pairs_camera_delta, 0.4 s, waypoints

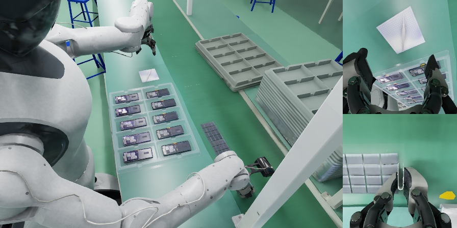R 291 294 868, 44 49 75, 32 70 -64, 8. L -142 -351 1292, 0 68 73, 98 14 -13, 83. Camera 845, 0 -68 -73

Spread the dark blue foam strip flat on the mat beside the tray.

R: position x=-1 y=-10 z=-8 rotation rx=+0.0 ry=+0.0 rz=+0.0 grip=-8 | L: position x=+0 y=+0 z=+0 rotation rx=+0.0 ry=+0.1 rz=+0.0 grip=+1
